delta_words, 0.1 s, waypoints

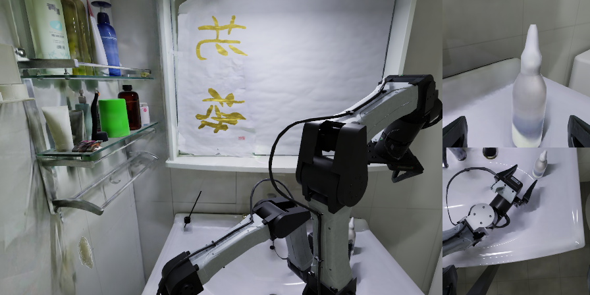R 388 246 570, 5 89 46, 99 1 -13, 98. L 429 571 759, 72 3 69, 69 -1 -72, 75. Camera 665, 0 28 96, 100 1 0

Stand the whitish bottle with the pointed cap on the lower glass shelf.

R right 0 tipleft 1 L right 14 down 26 near 6 cw 4 tipleft 1
